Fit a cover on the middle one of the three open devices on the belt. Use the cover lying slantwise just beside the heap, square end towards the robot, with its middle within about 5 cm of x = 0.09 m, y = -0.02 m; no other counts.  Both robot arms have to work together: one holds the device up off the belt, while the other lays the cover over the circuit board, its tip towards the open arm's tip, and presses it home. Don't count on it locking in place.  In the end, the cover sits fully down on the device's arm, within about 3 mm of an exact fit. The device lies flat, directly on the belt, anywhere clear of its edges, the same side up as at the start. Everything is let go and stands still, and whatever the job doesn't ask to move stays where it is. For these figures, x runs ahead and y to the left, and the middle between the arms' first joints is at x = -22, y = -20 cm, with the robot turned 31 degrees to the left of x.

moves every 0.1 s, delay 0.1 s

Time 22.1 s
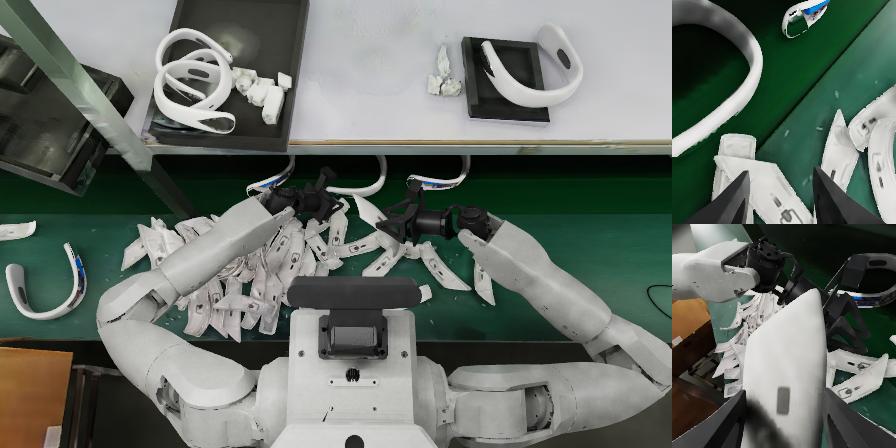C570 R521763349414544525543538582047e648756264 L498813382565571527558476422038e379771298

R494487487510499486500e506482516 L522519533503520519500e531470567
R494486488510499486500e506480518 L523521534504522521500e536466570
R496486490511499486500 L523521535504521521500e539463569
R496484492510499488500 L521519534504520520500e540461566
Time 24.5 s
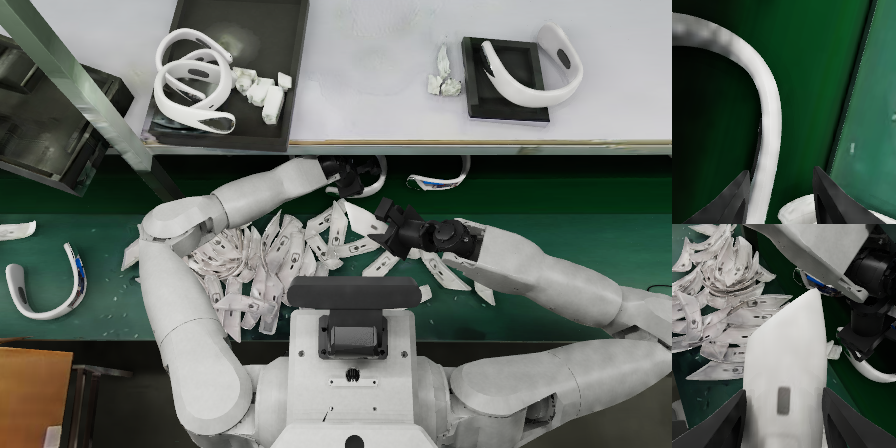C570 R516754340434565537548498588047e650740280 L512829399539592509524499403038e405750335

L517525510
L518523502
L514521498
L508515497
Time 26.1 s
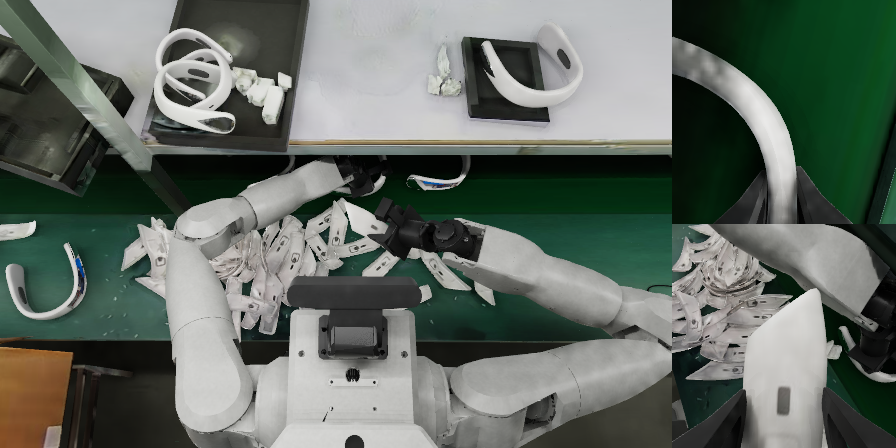C570 R516754340434565537548498588047e650740279 L521844404538592508525499403017e419758336

L499503500501500500483
L499505498500500501483
L499502500
L499502500
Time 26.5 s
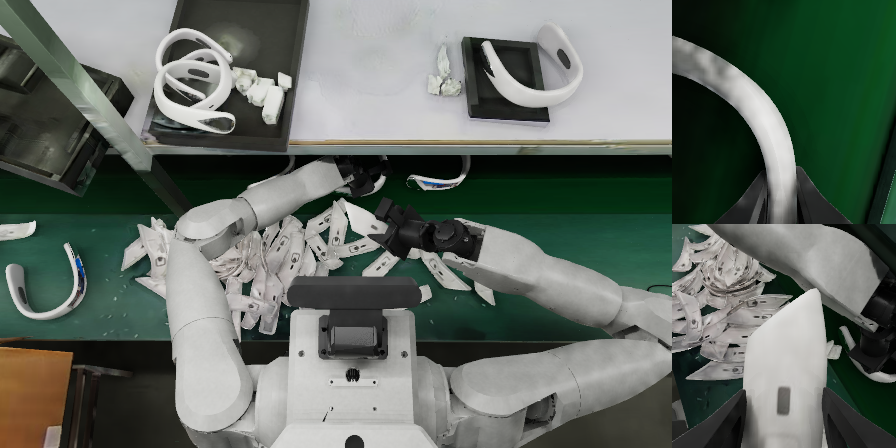C570 R516754340434565537548498588047e650740279 L521844404538592508525499403017e419759335

L499502500
L499502500
L499502500
L499502500
L499502500
L499502500
L499487501505501499490
L499472501510503498490
L499460501512504496490
Re504486503 L495457495513504494490
Re504483503 L493455493517504494490
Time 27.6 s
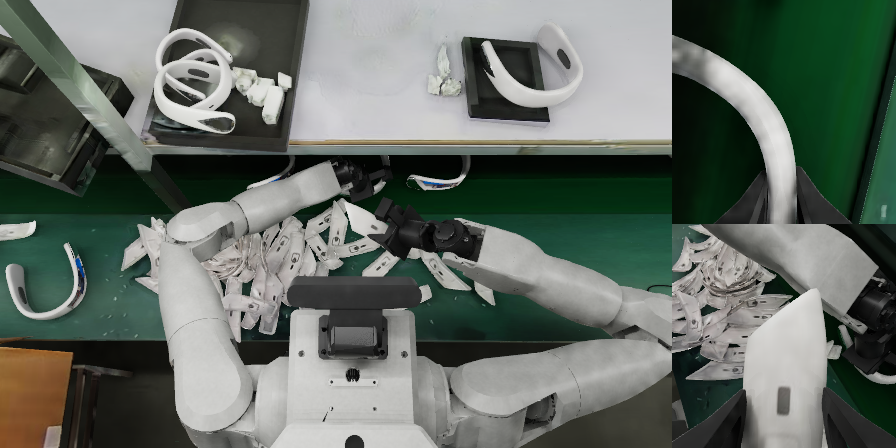C570 R516755340434566537548499588047e651740280 L520838401540590517521510403017e413758334

R502496503e504483503 L494466490512503495490
R502494505 L492475482512504496490
L491475479516504495490
R499505497 L496480480510504495490
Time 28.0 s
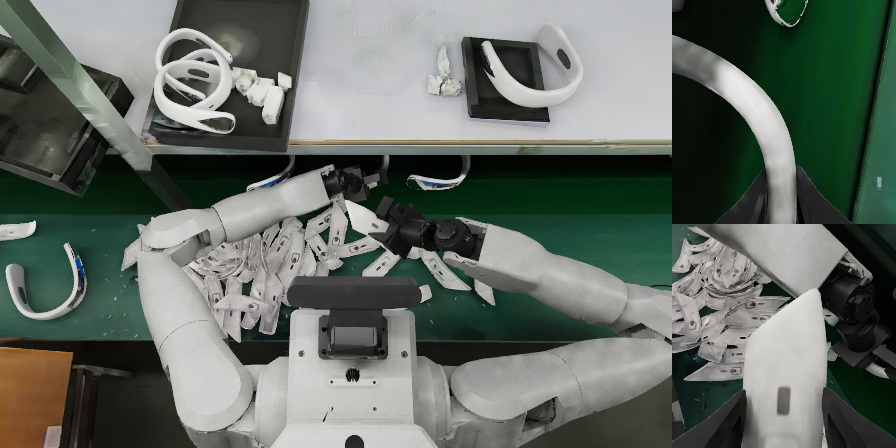C570 R517753341434565538548498588047e652735280 L518826398546582534517530406017e401756329

R500502499e503487503 L493487482509504496490
R500500500e503485503 L491485486516504495490
R501496503 L494478480520506493490
R501496503 L491484479518506494490
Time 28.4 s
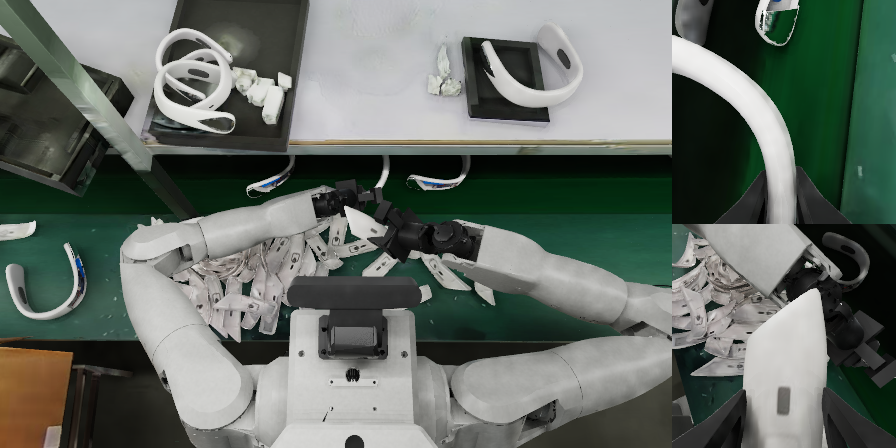C570 R516755340434566536548499588047e652734280 L516821390554571546514546412017e391757322

R500503498 L491488481517505495490e477509472
R500505497 L491488482518505494490e479511471
Re502488503 L493489480518505493490
Re502487503 L492492478517506494490
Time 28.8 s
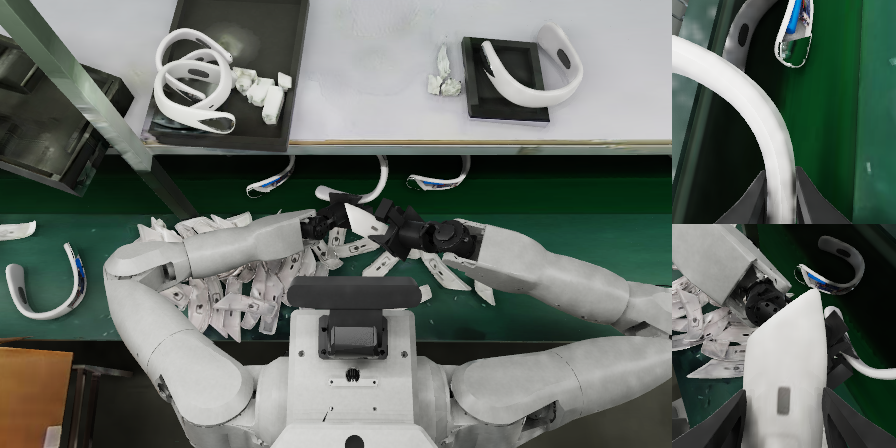C570 R516756339434566536548500588047e653732281 L513817381564550559512569428017e381760311

R501495502 L492489481518505495490
R500495503 L492483485519505494490e485508474
R499503499 L493483485519505494490e487510473
R499505497 L492486483519505493490
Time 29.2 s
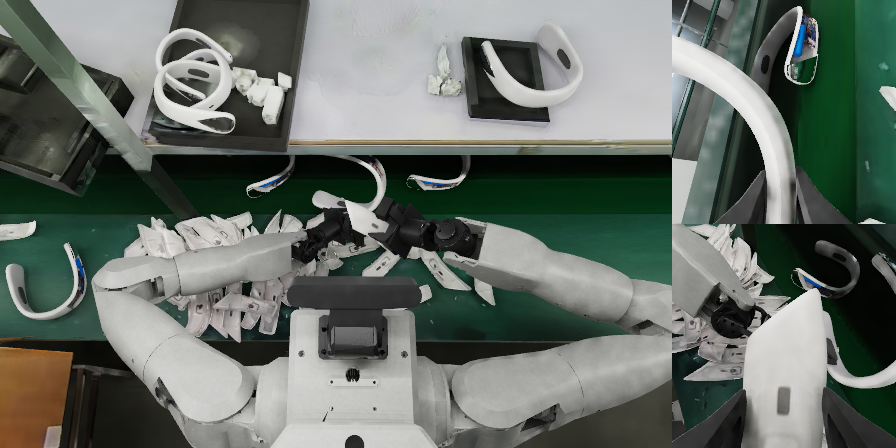C570 R517754340434565537548498588047e653729281 L510811376571528565513585449017e375762303

Re501491502 L492493478517506495490
Re501490502 L492493479517506495490
R492497510 L492487484519505494490e493508478
R483499518501501500500 L491485486519504494490e494509478
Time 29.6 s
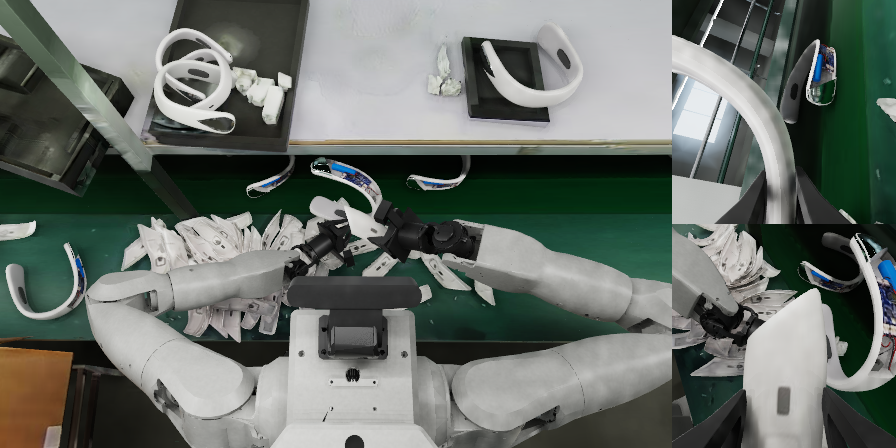C570 R516755340434566537548499588047e653729283 L508812366577511562515593465017e372764296

R477504517 L491487486518504495490
R478505511 L493494484513504496490
R483505509498499500500 L494495489510503497490
R490504505e494491515 L497493496507501498490e499506490
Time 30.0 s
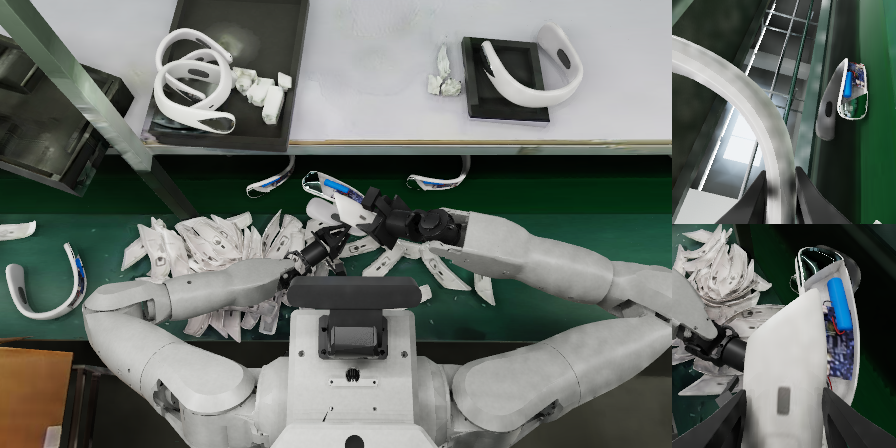C570 R509754347434565538549499587047e647732293 L505809359581490558521597487017e370766290

R492504504e496488513 L499493501503500499490e500506491
R492500506 L499493505
R492498508 L500496501
R492503504 L500496501
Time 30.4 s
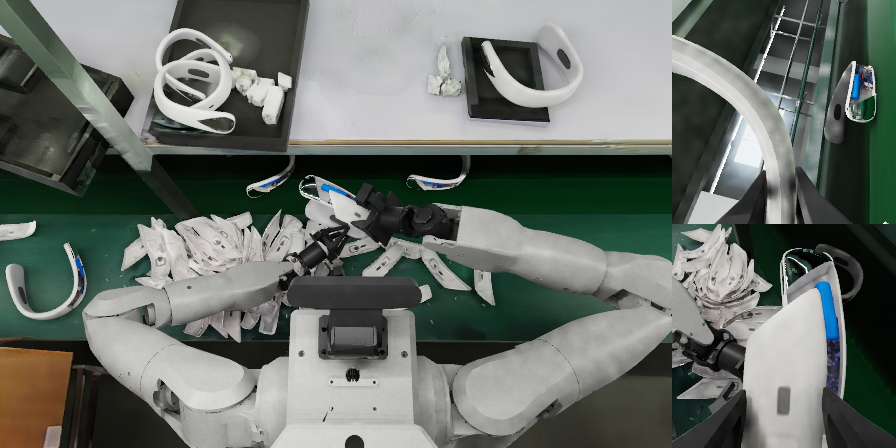C570 R507755349435566537549499587047e645731297 L504808359581488557522597489017e370768288

R493505503e497490510 L500494503
R493505503499500500500e497487510 L500495502
R494500505 L500496502
R496497505
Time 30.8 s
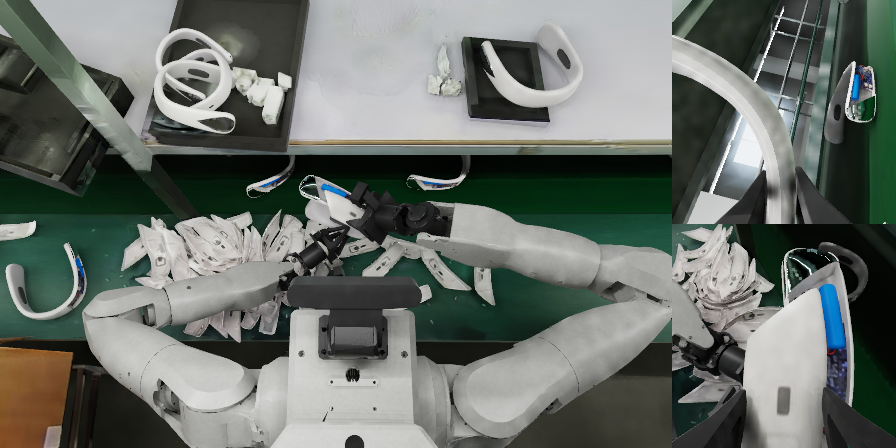C570 R504756351434566536549500587047e644729300 L504807359581488557522597489017e370768288

R498503500
R500504499
R500504499
R500504499
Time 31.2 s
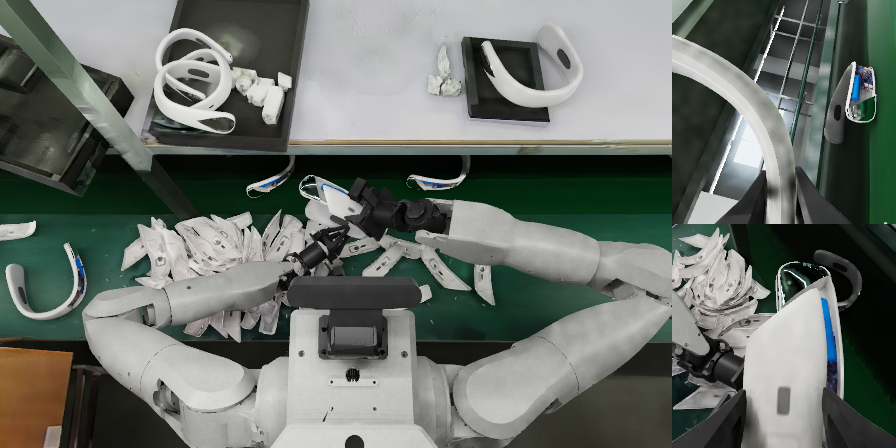C570 R504755352434565537549499587047e643729302 L504807359581488557522597489017e370768288

R500503499
hold
hold
hold
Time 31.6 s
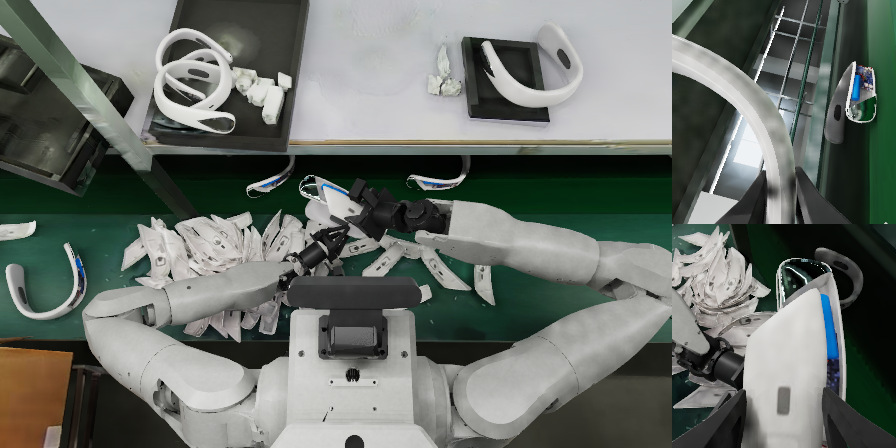C570 R504756352434566537549500587047e643729302 L504807359581488557522597489017e370768288

hold
R495502507
R492502513
R491502515501499500500
R494501509
R496503506e497489507
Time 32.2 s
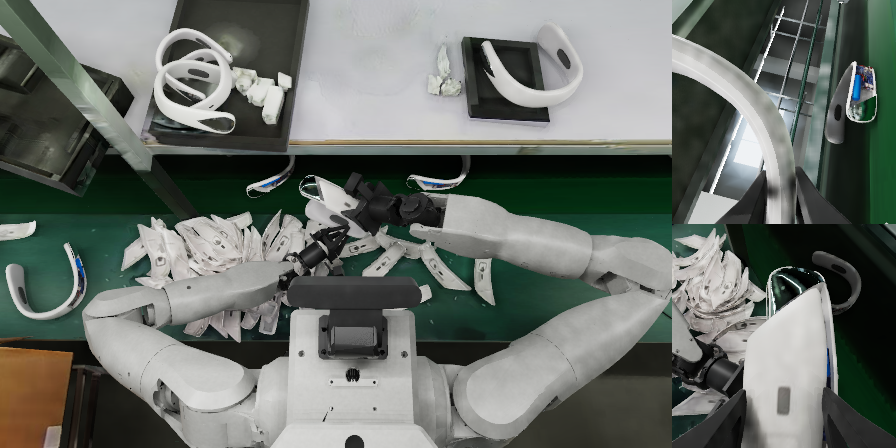C570 R501757356434565537549499587047e641728305 L504807359581488557522597489017e370768288

R496503506e498487508
R496499508
R495496510
R495501507
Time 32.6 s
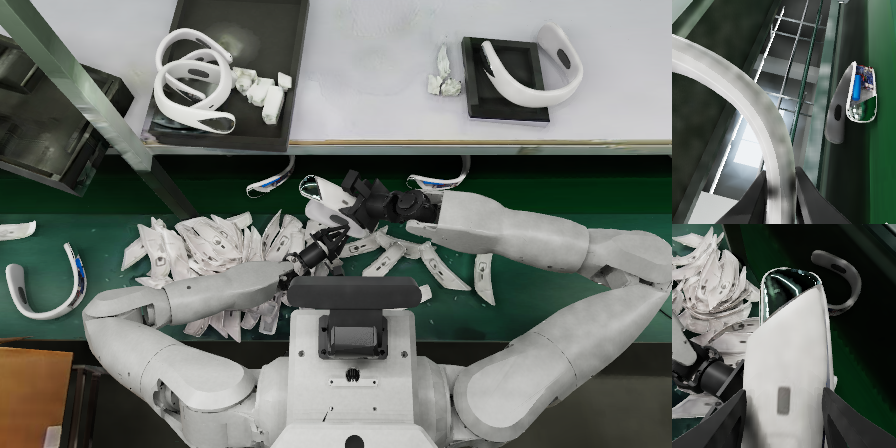C570 R500758359434566537549499587047e640726308 L504807359581488557522597489017e370768288

R495502506
R496502504e498491505
R498502502e500490503
R500498501
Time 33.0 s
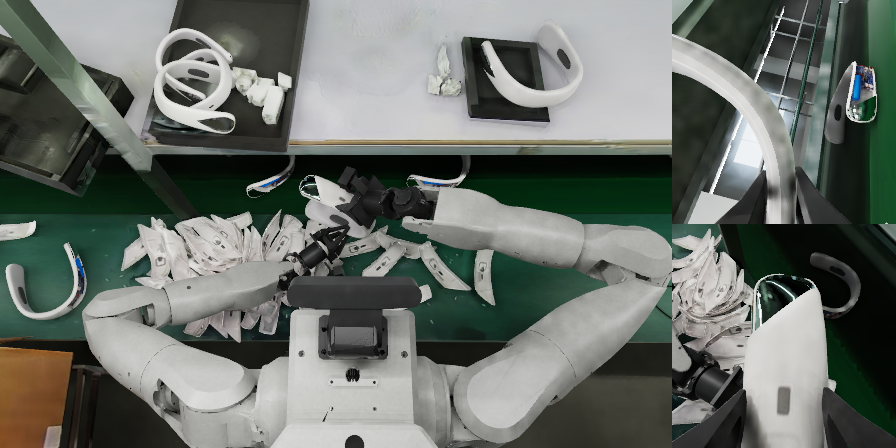C570 R498760360434566537548500588047e638725310 L504807359581488557522597489017e370768288

R500496502
hold
hold
R501500500504499498500
R501501500507499496500
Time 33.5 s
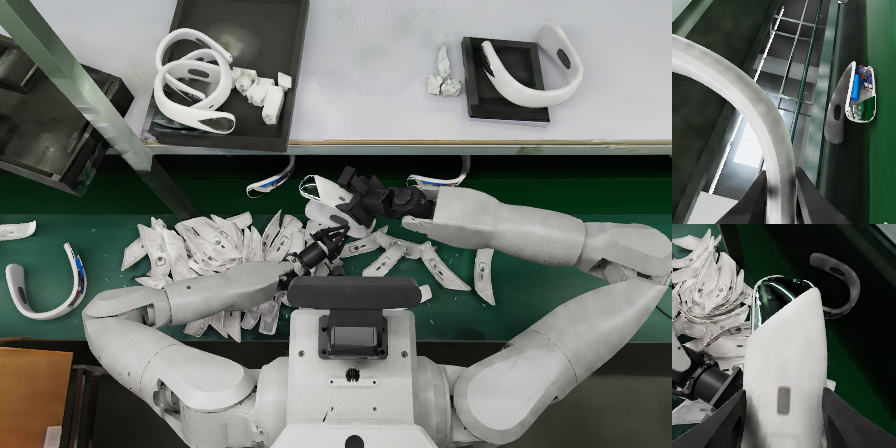C570 R499759361434565538548497588047e638724310 L504807359581488557522597489017e370768288

R500502501505500497500
R499504498
R499504499
R499504499
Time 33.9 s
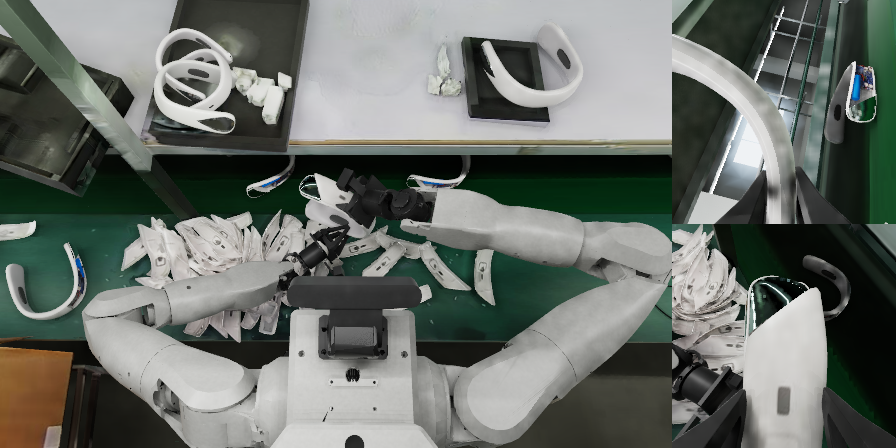C570 R499759361436565541548492587047e638724311 L504807359581488557522597489017e370768288

R499504499497499501500
R499504500495499503500
R500505502496499502500
R502506503497500501500
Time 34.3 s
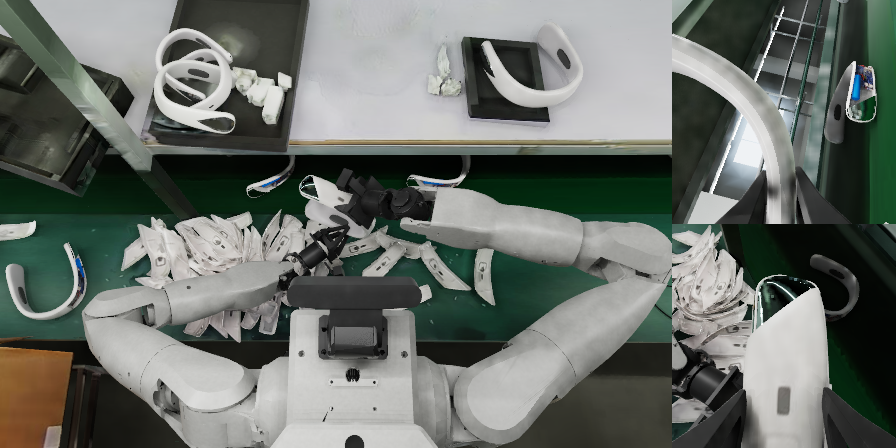C570 R498760361434565537546496589047e638724311 L504807359581488557522597489017e370768288

R501506503
R501507503
R501508503
R502509503
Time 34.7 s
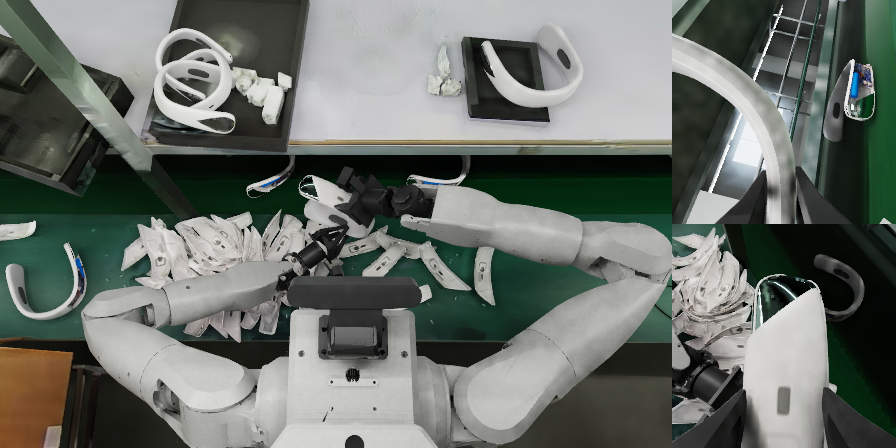C570 R497760361433565535546499589047e638724311 L503808360581489558521597489017e370767288

R500500500500500500500 L501498499
R500500500 L502498499
L502497499
R501502501 L501499499
